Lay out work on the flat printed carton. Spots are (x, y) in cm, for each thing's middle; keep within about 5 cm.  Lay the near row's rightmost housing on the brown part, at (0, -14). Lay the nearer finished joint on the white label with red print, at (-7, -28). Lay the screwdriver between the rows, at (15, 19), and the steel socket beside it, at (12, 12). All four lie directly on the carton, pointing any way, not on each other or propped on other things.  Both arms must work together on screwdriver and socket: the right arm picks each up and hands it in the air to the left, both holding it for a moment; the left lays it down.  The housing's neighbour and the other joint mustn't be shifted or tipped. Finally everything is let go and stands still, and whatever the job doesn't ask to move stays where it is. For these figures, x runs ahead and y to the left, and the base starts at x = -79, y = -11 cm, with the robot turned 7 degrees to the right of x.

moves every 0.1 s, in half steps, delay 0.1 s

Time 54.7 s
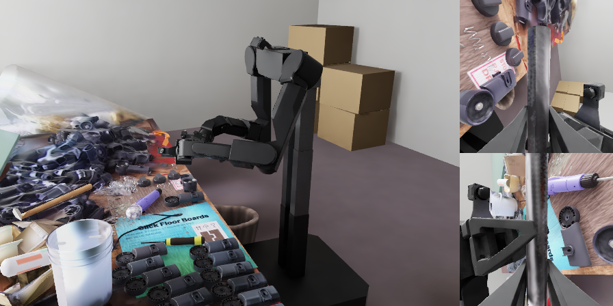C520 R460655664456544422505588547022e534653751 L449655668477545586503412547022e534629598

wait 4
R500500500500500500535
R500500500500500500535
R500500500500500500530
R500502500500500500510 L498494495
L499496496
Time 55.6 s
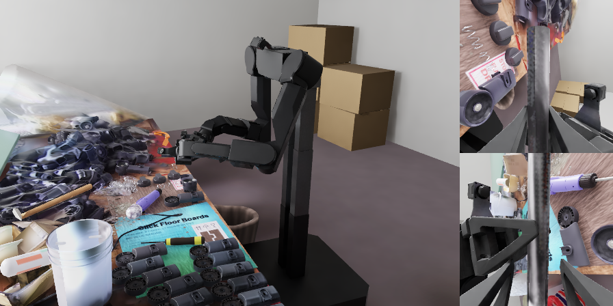C520 R460655665456545422505588548053e534653752 L449655669478545587503412547022e533629599

L499496496
L499498496
L499498496
L499498496
R507492509 L504492478
R514486522 L508486460
R521476537 L509488433493496502490
R522478550 L508488412487494502490
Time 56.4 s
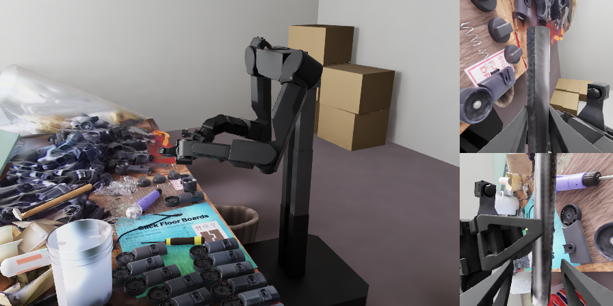C520 R461651665456543421503589546055e535653753 L451655668480545587503412547022e534629598

R527490561 L503492401482494502490
R527494562504502495500 L495492407479494505490
R520494552 L488492409474492508490
R513498541 L486490408472492507490
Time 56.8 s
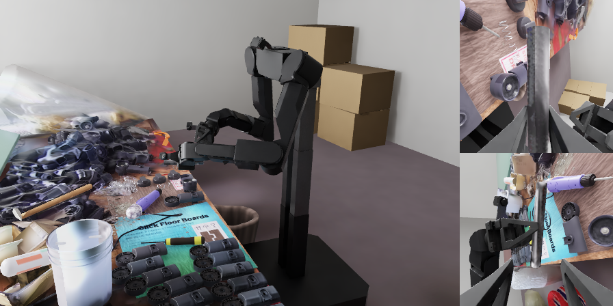C520 R466646674457542420502589545055e538652759 L453659654479556580500418557022e538625591

R508508526 L490494409473494505490
R504516518503504497500 L491498412473496505490
R501520515504504495500 L490498409473494505490
R502522513504502495500 L489500405473492505490e512474472
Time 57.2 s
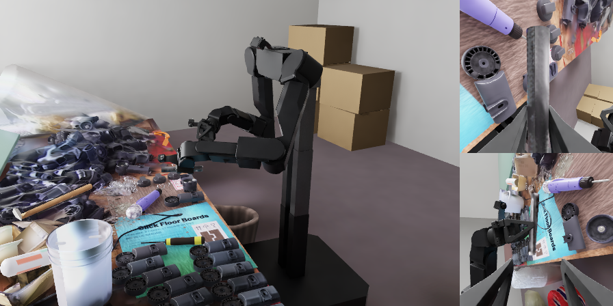C520 R467644676456541420501589545055e540652761 L453661640477569569500429571022e539620585

R502520513504502495500 L490502403471492503490e512474472
R501522515506504496500 L491502406474492501490
R500518511504504495500 L488498400473492505490
R501510504 L489498399473492505490
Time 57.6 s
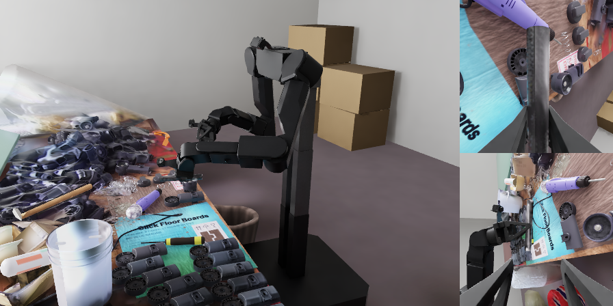C520 R468645677456542421503589546055e541651762 L453665627475580555499443582022e541617581

R499504504 L492502402471492503490
L492502404471492503490
L490498403473492503490
L491498399473492503490
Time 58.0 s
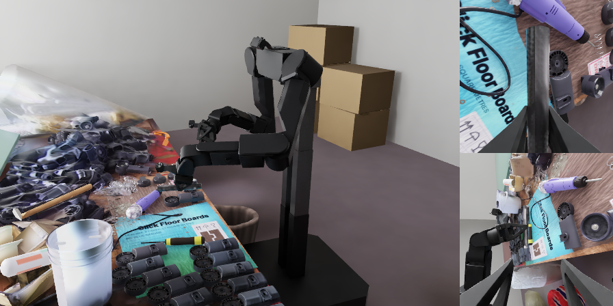C520 R467646678456543421504589546055e541651762 L453670613474589539497459591022e541613578

L493498400471490503490
L493498400471490503490
L493496404473492503490
L493498400473492505490
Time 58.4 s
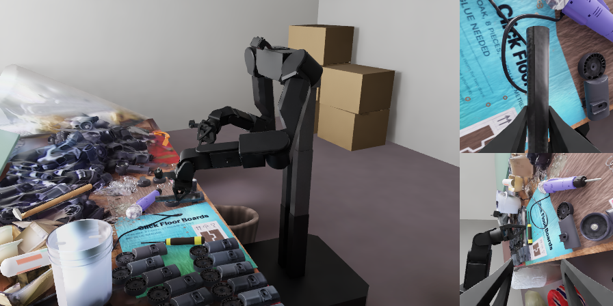C520 R468646678456543421504589546055e541651762 L453674599474594521494477597022e541610576

L495500401473492505490
L497502401474492501490
L496516416478492501490e498498499
L494530428482492504490e494506506
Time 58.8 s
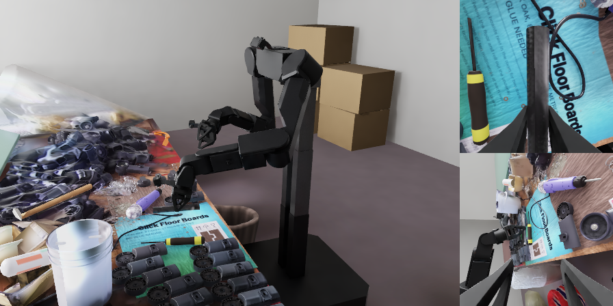C520 R468646678456543421504589546055e541651762 L453678585473596503493495600022e540608575

L496548456494492504490
L500564483
L508564490
L513560488499494496490
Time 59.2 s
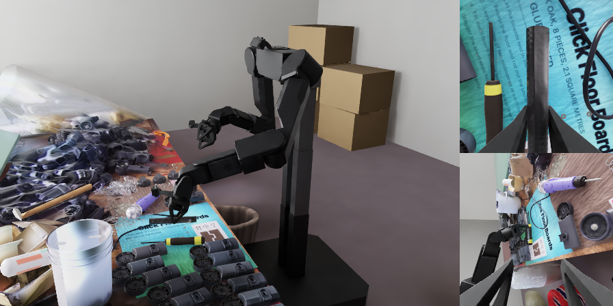C520 R468646678456543421504589546055e541651762 L451687579470595498492499600022e538610578

L510544482
L508534484
L505524487
L507522487
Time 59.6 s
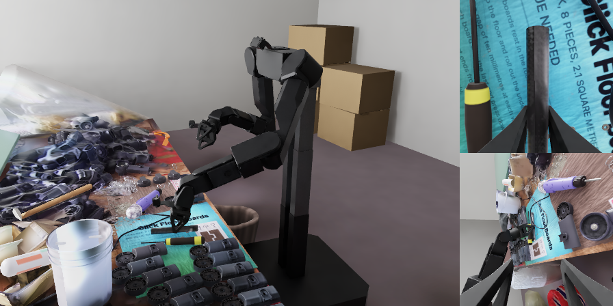C520 R468646678456543421504589546055e541651762 L452695578471596497490500600022e535613581

L507512487
L507506487
L508504488
L508504488
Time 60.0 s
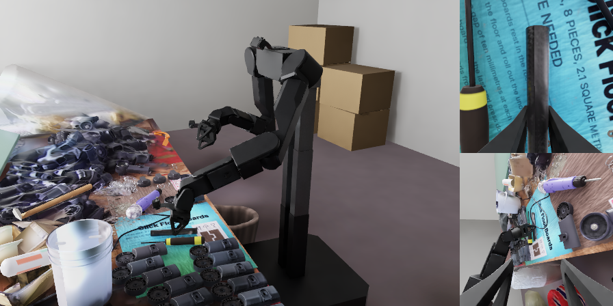C520 R468646678456543421504589546055e541651762 L451697578470595497490500600022e534613582

L507502487500498500517
L508504490501498498517
L508502490499498497515
L502498494
hold
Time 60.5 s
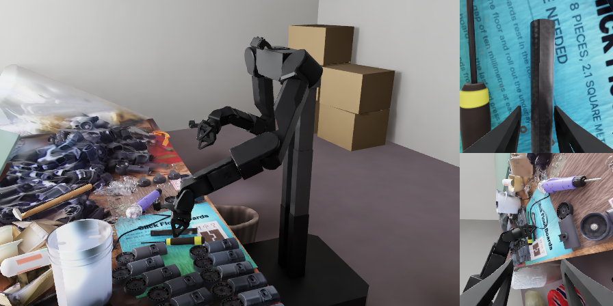C520 R468646678456543421504589546055e541651762 L452698577472596497490500599037e534613582

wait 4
L502482501
L506464502
L506440500
L508426496
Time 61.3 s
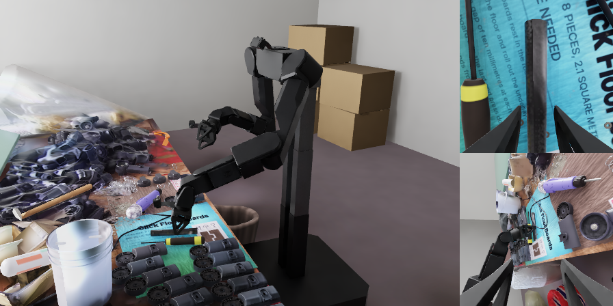C520 R468646678456543421504589546055e541651762 L453694578473596497490501600037e536613580

L499448502502500505500e529496483
L498454506502502505500e523498489
L505460504
L502454505
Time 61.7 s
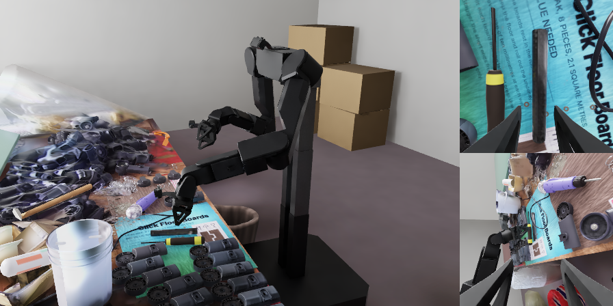C520 R468646678456543421504589546055e541651762 L455685579473596497490500600037e541611577

L500464494
L499470496
L501470498
L499468497
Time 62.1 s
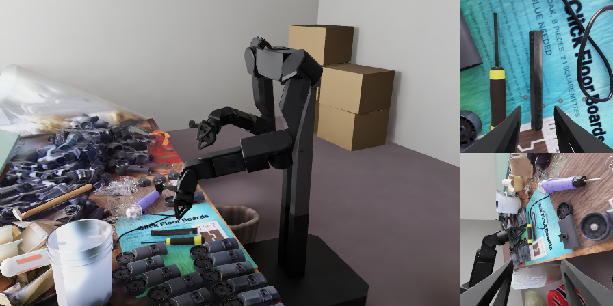C520 R468646678456543421504589546055e541651762 L455680579473596497491500600037e543610575

L498472493
L498474495
L498472495
L496470492
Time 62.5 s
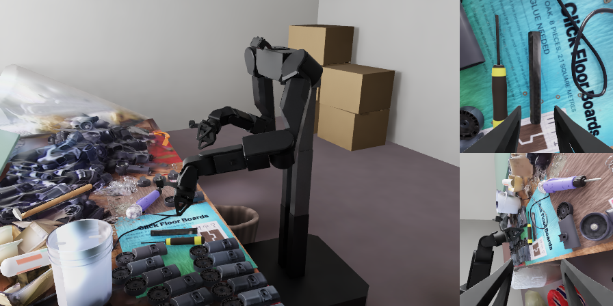C520 R468646678456543421504589546055e541651762 L456677580473596497491500600037e544609574

L496472492
L494478494
L492482493
L494486492
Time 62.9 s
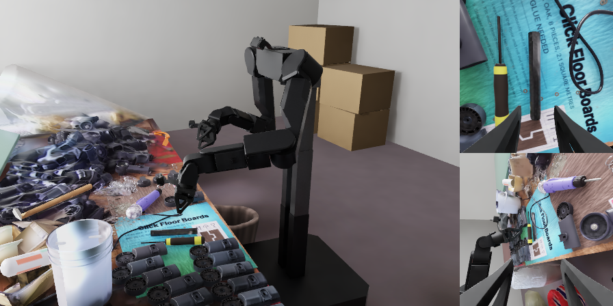C520 R468646678456543421504589546055e541651762 L457675580473596497491500600037e545608574

L494486492
L494486492
L494486492
L494488494
L494490498
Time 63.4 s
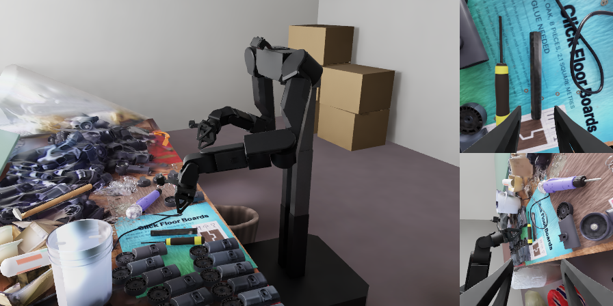C520 R468646678456543421504589546055e541651762 L457675579473596497491500600037e545608573

L494492498
L494492498
L495494496
L497496497
hold
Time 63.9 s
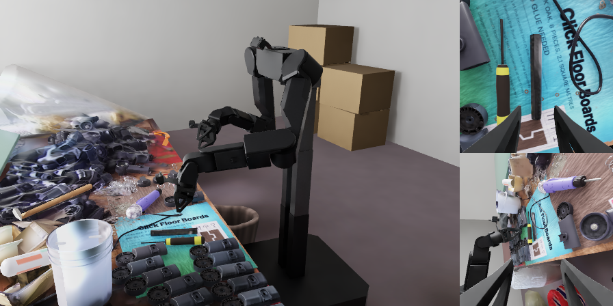C520 R468646678456543421504589546055e541651762 L456673579472596497491500600037e545608573

hold
hold
hold
hold
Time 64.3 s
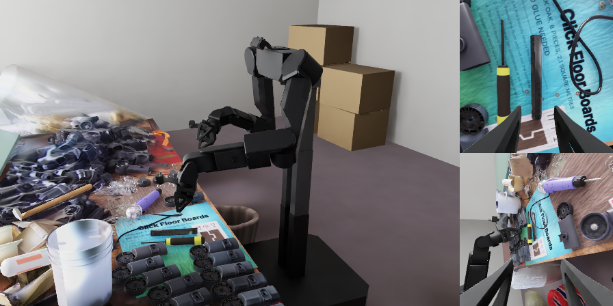C520 R468646678456543421504589546055e541651762 L456673579472596497490500600037e545608573

hold
hold
hold
hold
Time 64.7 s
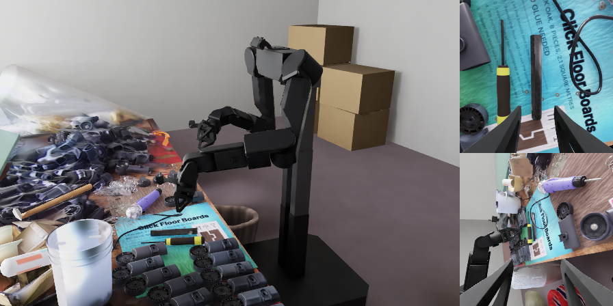C520 R468646678456543421504589546055e541651762 L456673579472596497490500600037e545608573

hold
hold
hold
hold
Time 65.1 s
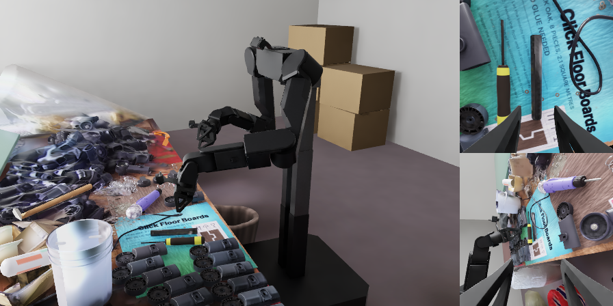C520 R468646678456543421504589546055e541651762 L456673579472596497490500600037e545608573

done
